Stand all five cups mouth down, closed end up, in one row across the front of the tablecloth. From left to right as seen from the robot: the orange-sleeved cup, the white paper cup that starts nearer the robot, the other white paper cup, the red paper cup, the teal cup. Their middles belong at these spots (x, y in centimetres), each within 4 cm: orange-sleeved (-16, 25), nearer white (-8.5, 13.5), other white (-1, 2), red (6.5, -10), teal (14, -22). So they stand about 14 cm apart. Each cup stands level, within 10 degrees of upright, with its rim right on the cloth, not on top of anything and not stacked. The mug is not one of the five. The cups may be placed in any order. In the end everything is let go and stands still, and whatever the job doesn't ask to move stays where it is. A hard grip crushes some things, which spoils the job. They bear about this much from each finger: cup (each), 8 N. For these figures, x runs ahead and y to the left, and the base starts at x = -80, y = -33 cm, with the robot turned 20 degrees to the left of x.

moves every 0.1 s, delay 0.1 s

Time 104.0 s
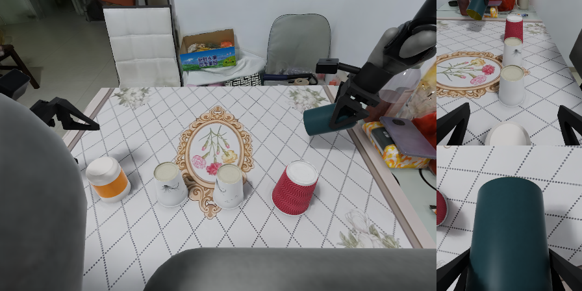C546 R571582351472596500545513588068e606504273 L441569319595532498498500400087e416510248

R504493474492503483500
R505494475493503483500
R505495475493503483500
R505496475492503483500
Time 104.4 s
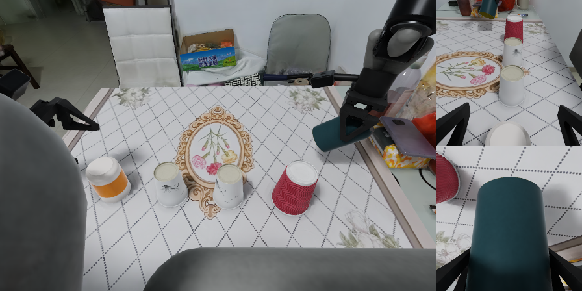C546 R574581337498599486554512583068e600499273 L441569319595532498498500400087e416510248

R505498475492503483500
R505500475492503483500
R505502476492503483500
R504504476492503483500
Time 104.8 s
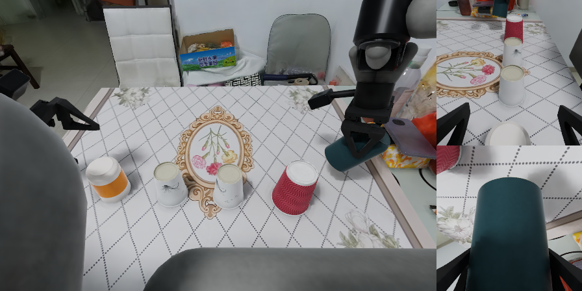C546 R577582327518595474562510578068e595496277 L441569319595532498498500400087e416510248

R504507477492503483500
R504510478492503483500e467495519
R502506490496501489500e472493512
R500506501498499490500
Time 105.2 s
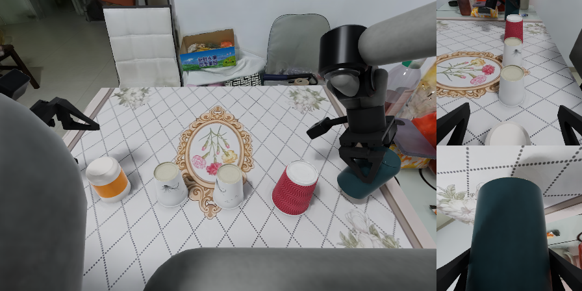C546 R579587314537583458568506573068e585496284 L441569319595532498498500400087e416510248

R499509501497500491500
R502514496495501489500
R500509498497500493500
R499506504501498497500
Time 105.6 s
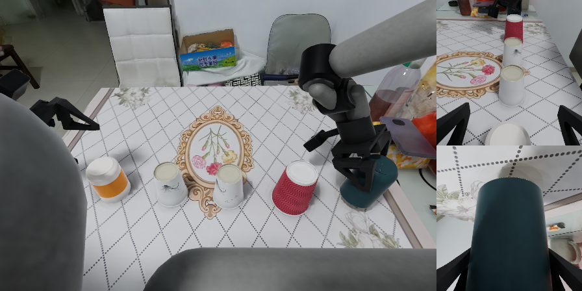C546 R579591313545576453570502571068e576497289 L441569319595532498498500400087e416510248

R500507504e489499503
R501507503e486497502
R501505506
R497502507
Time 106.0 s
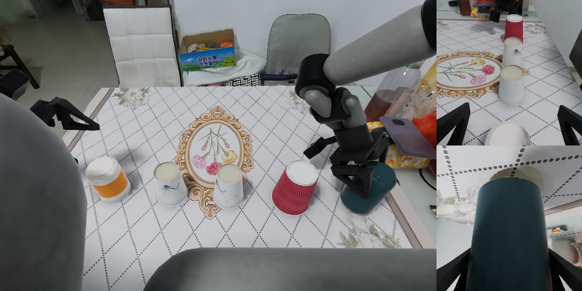C546 R580594312546575453570502571068e573498291 L441569319595532498498500400087e416510248

R499503506
R499505505e487497502
R499506505e485498502
R499503506
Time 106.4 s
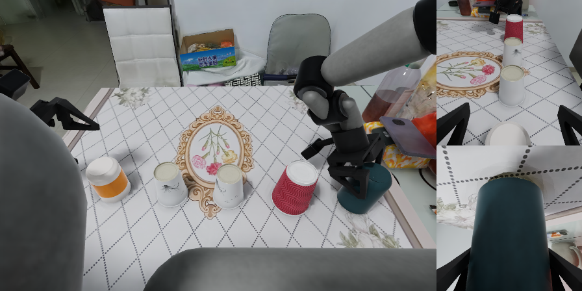C546 R580596312546575453571502571068e571498291 L441569319595532498498500400087e416510248

R497500507502499500519
R499500505501499500519
R499499505501499500512
R498499504
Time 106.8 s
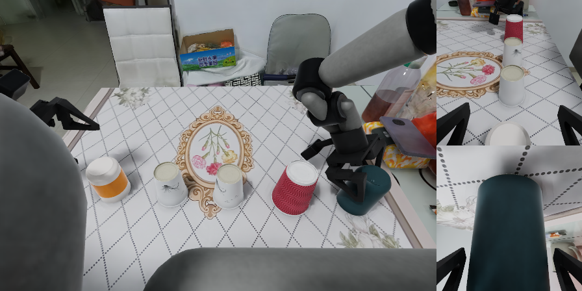C546 R580596313546575453571501571086e569498292 L441569319595532498498500400087e416510248

R499499504
R499500504
R499500504
R499500503
hold
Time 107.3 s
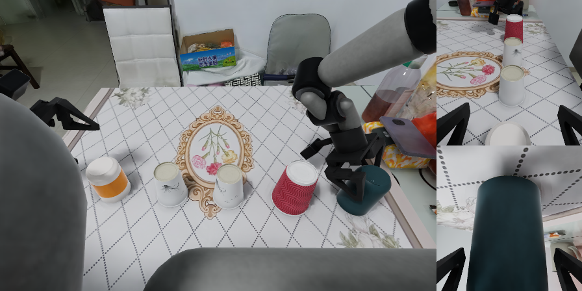C546 R580596313546576453570501571086e569497291 L441569319595532498498500400087e416510248

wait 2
R500487501
R500474500
R499458499
R501451500
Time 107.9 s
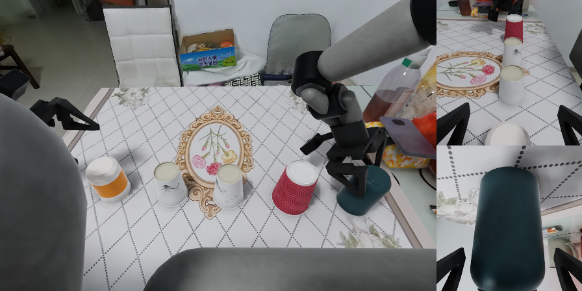C546 R578588314546576454569502572086e566492287 L441569319595532498498500400087e416510248

R503448500
R502449499
R500468499
R501487499
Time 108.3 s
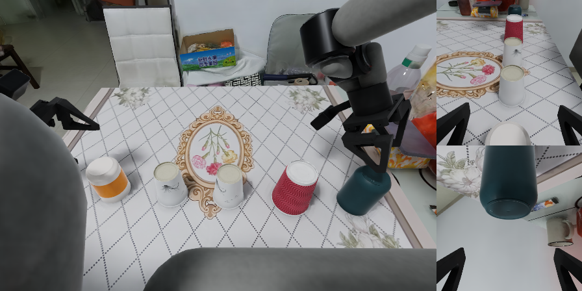C546 R579570315546577455570500572086e561483277 L441569319595532498498500400087e416510248

R502500497
R502500497
R502500497
R502500497
R501500498
hold
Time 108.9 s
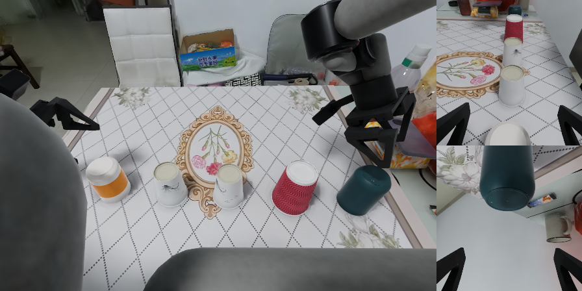C546 R579570314546576455570500572086e560481276 L441569319595532498498500400087e416510248

hold
hold
hold
hold
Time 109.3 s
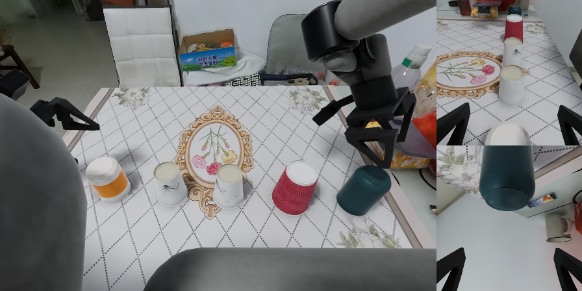C546 R579570314546576455570500572086e560481276 L441569319595532498498500400087e416510248

hold
hold
hold
hold
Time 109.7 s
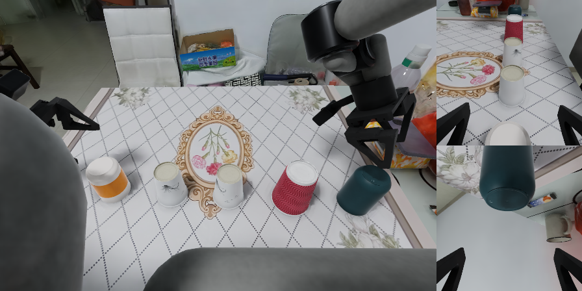C546 R579570314546576455570500572086e560481276 L441569319595532498498500400087e416510248

hold
hold
hold
hold
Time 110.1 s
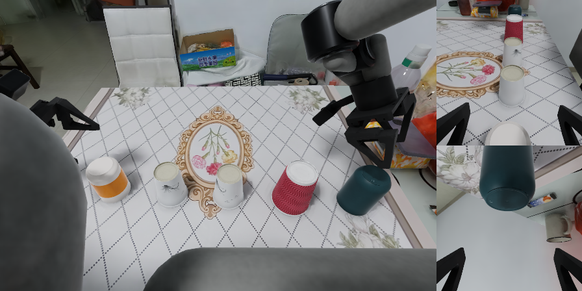C546 R579570314546576455570500572086e560481276 L441569319595532498498500400087e416510248

done
